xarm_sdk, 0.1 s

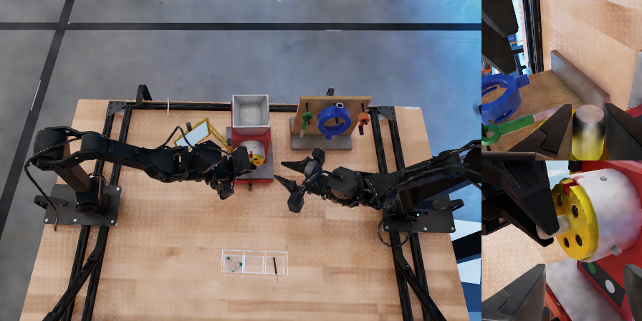R 64 -85 168, 45 86 -25, 89 -46 0, 39. L 78 0 151, 24 -84 -49, -1 50 -87, 16. Camera -308 19 1022, 43 1 -91, 2 -100 0
right.set_servo_cartesian([64.0, -85.1, 168.1, 179.8, -75.5, 62.7])
right.set_gripper_position(411)
left.set_servo_cartesian([77.6, 0.5, 151.0, -119.4, 6.3, -167.6])
left.set_gripper_position(170)

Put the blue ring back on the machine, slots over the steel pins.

right.set_gripper_position(423)
left.set_servo_cartesian([80.3, 0.3, 152.1, -119.1, 6.4, -167.5])
left.set_gripper_position(0)
